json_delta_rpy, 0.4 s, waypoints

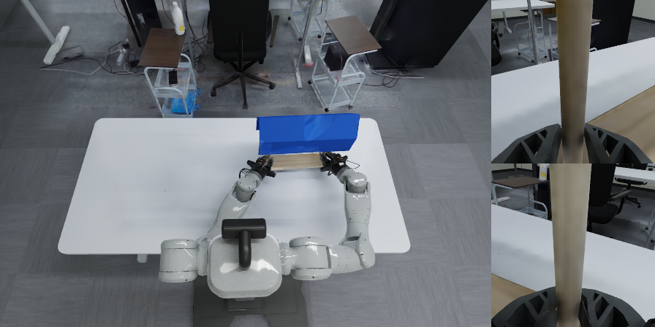R 551 -401 101, 85 39 -35, 43 -90 5, 15. L 530 -129 102, 80 -48 -35, -52 -86 -1, 15. Camera -147 -1 1336, 47 -1 -88, -1 -100 0

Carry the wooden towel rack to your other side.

{"right": {"position": {"x": -7.4, "y": -72.0, "z": -2.0}, "rotation": {"roll": 0.0, "pitch": 0.1, "yaw": -2.9}, "grip": 0.00}, "left": {"position": {"x": 6.1, "y": -70.8, "z": -0.8}, "rotation": {"roll": -0.3, "pitch": -0.4, "yaw": -2.5}, "grip": 0.00}}
